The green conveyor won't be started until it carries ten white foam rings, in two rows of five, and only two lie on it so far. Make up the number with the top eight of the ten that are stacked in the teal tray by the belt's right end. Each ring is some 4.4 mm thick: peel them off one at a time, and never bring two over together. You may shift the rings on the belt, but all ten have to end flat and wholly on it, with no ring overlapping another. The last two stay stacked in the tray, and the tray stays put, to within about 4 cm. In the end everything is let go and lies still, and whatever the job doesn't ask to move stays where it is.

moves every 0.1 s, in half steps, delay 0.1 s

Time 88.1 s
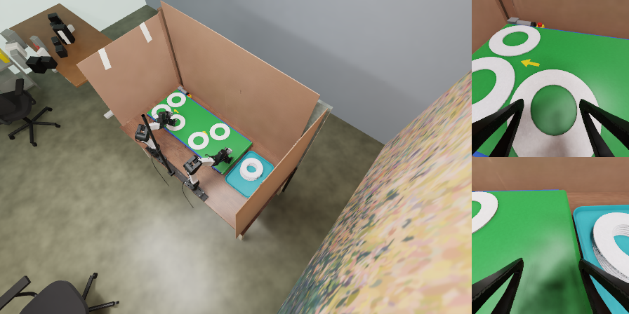C563 R487975499554564555571500430079 L348972601538561569588499452080

R583478456504522496500 L571508435499532499500
R584476455506522494500 L572510434499532499500
R587476452506522494500 L571510435499532501500
R587480452504522496500 L569510434499532501500
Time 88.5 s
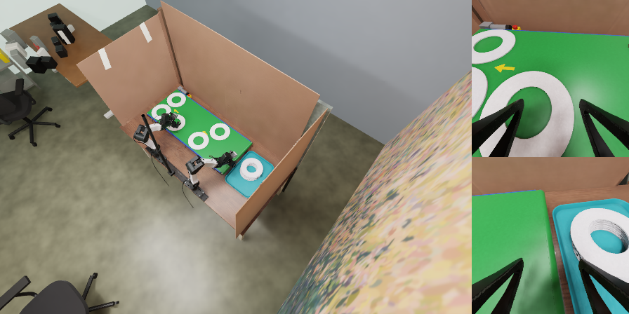C563 R497976491561564548562500421079 L360971594550561562579499438080

R587480452503522494500 L568510435499530501500
R587480449503524494500 L566508436500530500500
R587484447503524494500 L566508439500528500500
R590484444503524494500 L565508441500528500500
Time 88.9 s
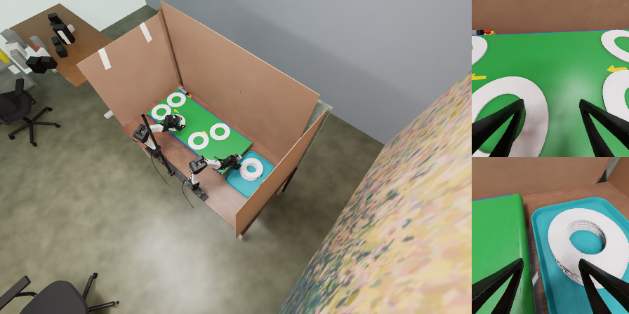C563 R509977483566564540552500415079 L372972586559561553568499426080

R589486442503524494500 L568508443500526500500
R589484442503522494500 L570508446500526500500
R589484442502522493500 L572502451501524499500
R589486442502520493500 L573496455503522497500
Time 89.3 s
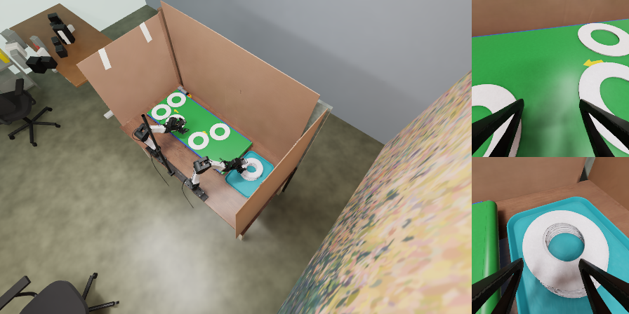C563 R520978474570563533542500409079 L383974577565563542556498417080

R588488441502520496500 L572494456503520497500
R586490440502514496500 L570498458503510497500
R585492441502508496500 L567504460
R560492459 L544502477
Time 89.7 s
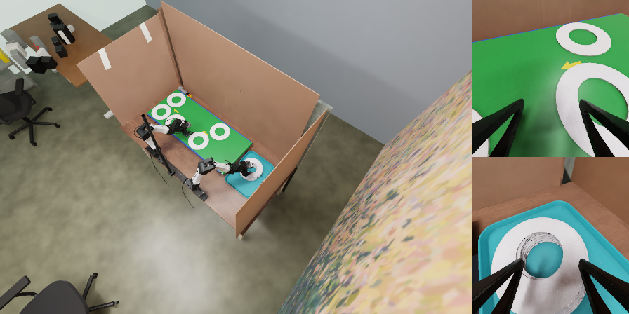C563 R533980465574563526533500406079 L395975569571562534545498411080

R549502470 L530514485501492499500
R543508478502494496500 L526518492501492499500
R544510477502494496500 L526526486500494500500
R533510482502496496500 L514526492500494500500
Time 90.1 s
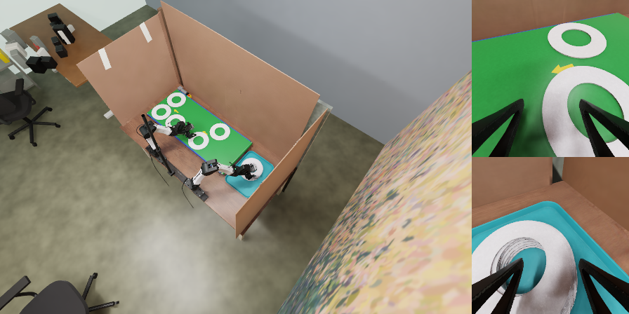C563 R539983459574563524530500405079 L401978566571562534544498410080

R524504493500496494500 L507522496501494499500
R521494502502494493500 L500516497501494499500
R518498502502494496500 L496522493
R516500502502494496500 L492526491
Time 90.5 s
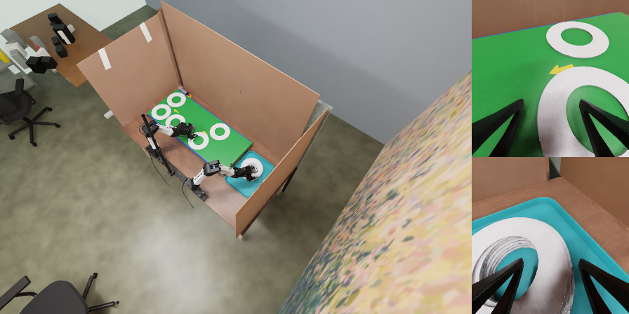C563 R541987458574563523530500405079 L403980566571561535545498411080

R517496500502496496500 L489528488
R516496499502496496500 L486534486497498506500
R516498499502496496500 L486536486497498506500
R514500500502496496500 L483534486497496506500
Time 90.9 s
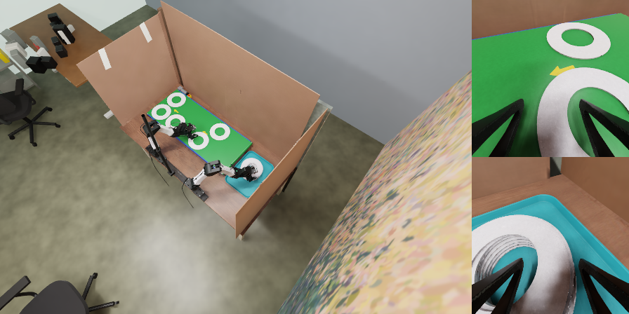C563 R541989458574563524531500405079 L404981567572560536545499411080

R513502499 L483534486497498506500
R511502497 L485532484
R510500499 L485530484
R510498499 L483526486498498504500
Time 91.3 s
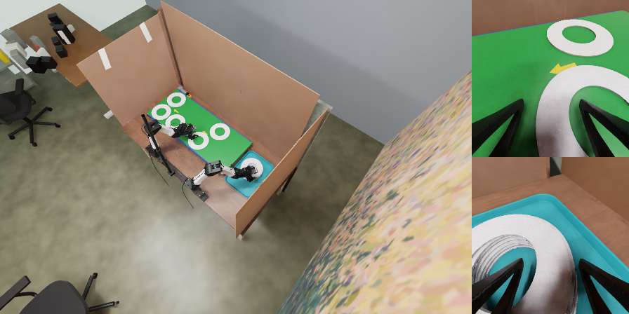C563 R542990458574563524531500405079 L404984567572560536546499411080

R509496497 L485520484
R509496497 L485520484
R509494497 L485520484497498506500
R509496497 L485520484497498506500
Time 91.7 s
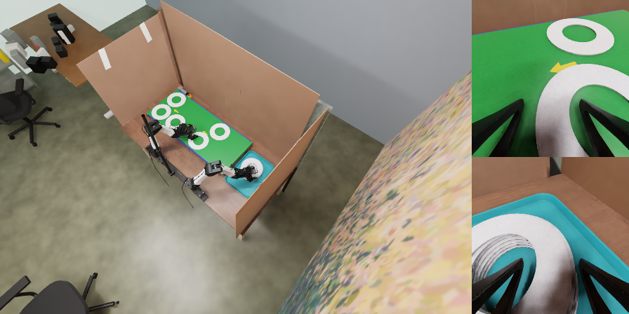C563 R542990458574563524531500405079 L404984567572560536545499411080

R509494497 L487514490
R509492497 L492508494
R508490500 L496502498
R507490502 L496502498
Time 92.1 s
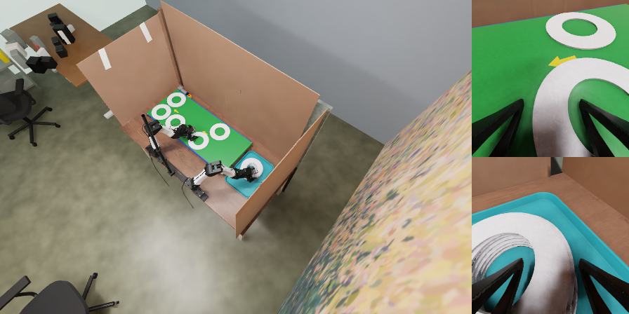C563 R542991458574563525532500405079 L403986565571561536546498411080

R504494502 L496502498
L496502498
L496502498
L497502497
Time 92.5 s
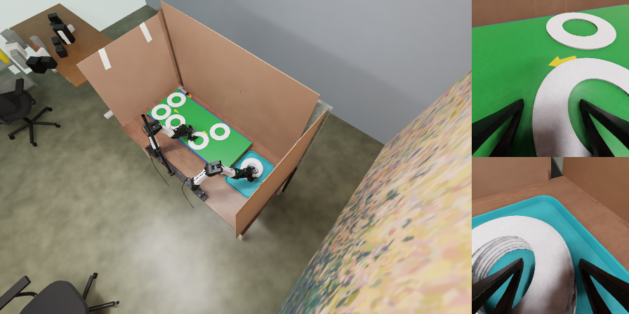C563 R543990458574562526533500405079 L403986565570561536547498412080

hold
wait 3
R500500500500500500495 L499502499500500500495
R500500500500500500495 L499502499500500500495
R500500500500500500491 L499502501500500500491
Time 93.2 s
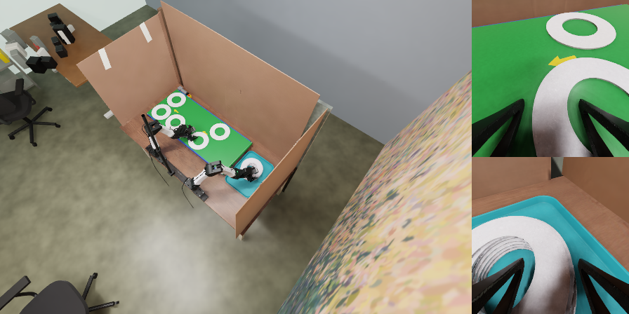C563 R543990458574562526533500405077 L403986565570561536547498412078

R500500500500500500491 L500502503500500500491
R500500500500500500491 L498502504500500500491
R500500500500500500491 L498500504500498500491
R500500500500500500491 L498502504501498501491
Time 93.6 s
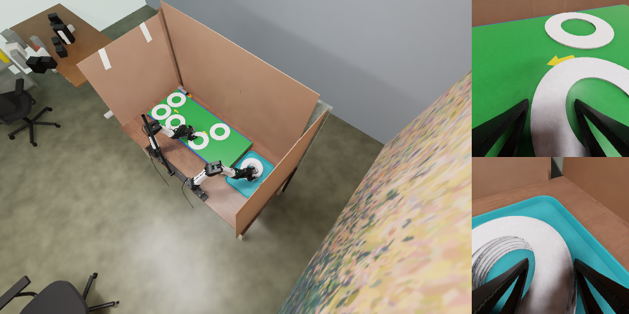C563 R543990458574562526533500405063 L403986564571561535546498411064

R500500500500500500491 L500502503501498501491
R500500500500500500491 L498502504501498501491
R500500500500500500491 L498502504500498500491
R500500500500500500491 L500502503500500500491
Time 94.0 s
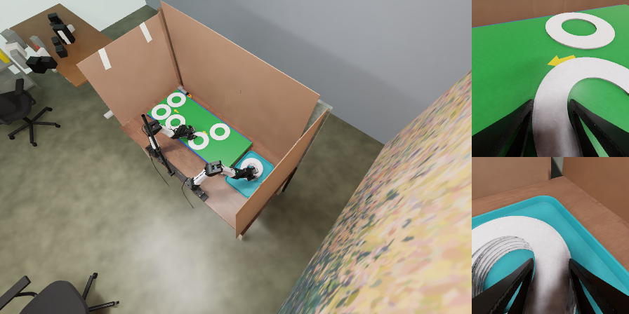C563 R543990458574562526533500405050 L403986564571561536546498411052

R500500500500500500491 L500502500500500500491
R500500500500500500495 L501502499500500500495
R500500500500500500495 L500502500500500500495
R500500500500500500495 L500502500500500500495
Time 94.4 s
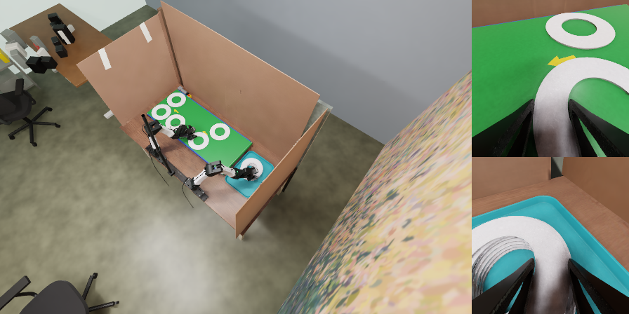C563 R543990458574562526533500405048 L403986565571561536546499411050

R500500500500500500506 L500502500500500500506
R500496500500500497500 L500500500
R500492500 L500496500
R499486499500500494500 L500492500501500499500
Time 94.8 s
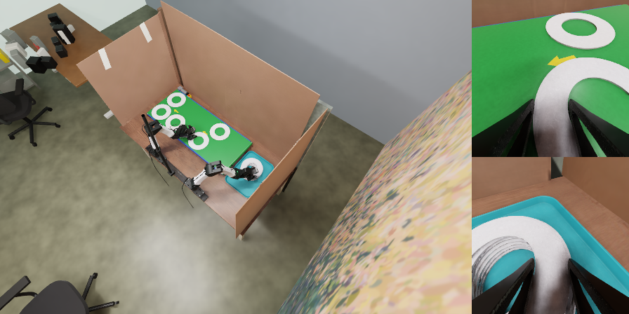C563 R543990458574562526533500405048 L403986565571561536546499411050

R497482500502500493500 L500488500
R496472498502500493500 L501482501503500494500
R492468497502500496500 L501476501504500493500
R490454498500500500500 L500466500504500493500
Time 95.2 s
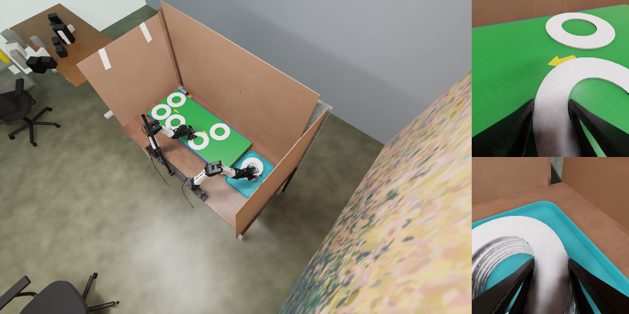C563 R544988458576559526533499405048 L403986565571561536546498411050

R490436498500500503500 L503456500506500492500
R490418504500500500500 L504440502503502494500
R494402514500500494500 L508426503502502496500
R491402520502500490500 L515408516502502493500
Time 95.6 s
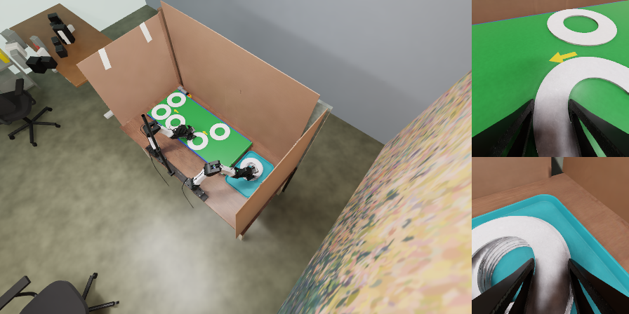C563 R541987458572565525533501405048 L400986563568564536547499412050

R490408521502500490500 L525394532504502490500
R491426520502500490500 L529400533507502485500
R495442515502500490500 L532414525509504480500
R498454510503502492500 L529432513507504482500
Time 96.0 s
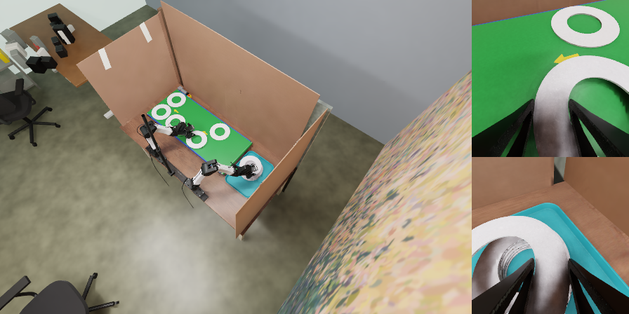C563 R540979459572565526534500406048 L398981566564568535549500413050

R498458507502502493500 L527440510506504483500
R498458507502502493500 L527438510505504482500
R498458507502502493500 L527440510506504483500
R500462506502502493500 L523446506505504485500
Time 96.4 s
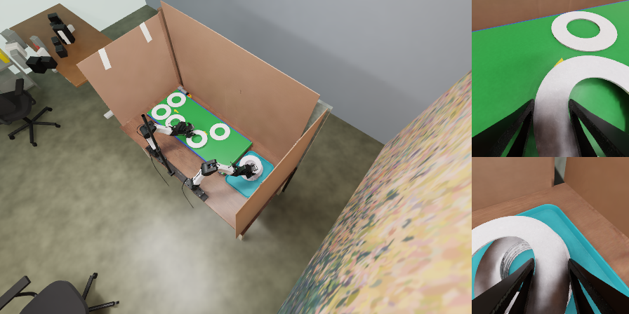C563 R540978459572564526534501406048 L400978566566566536548500412050

R498476504 L516466502503504489500
R499494501 L507486499
R499504499 L503496500
R499506499
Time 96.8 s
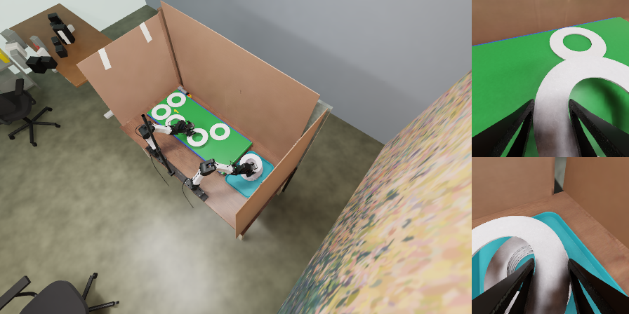C563 R540973460575561526533500406048 L402973567570562536547499412050

R499506499
R499504499
R499504501
R499504501
